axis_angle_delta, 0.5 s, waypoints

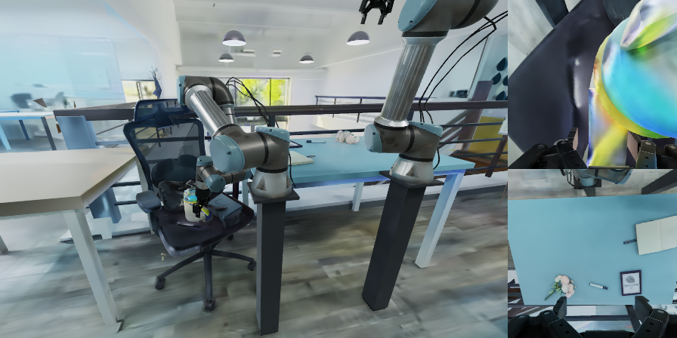R 349 -262 664, 29 -3 -96, 2 100 -3, 87. L 307 601 -239, 16 14 -98, 87 -49 7, 66. Camera -661 506 350, 92 -18 -34, -19 -98 0

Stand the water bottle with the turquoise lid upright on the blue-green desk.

right position: 0.0 0.0 0.0; gripper: 8.8
left position: 0.1 0.1 -0.3; rotation: 0.43 -0.01 -0.90 0.1; gripper: 6.1
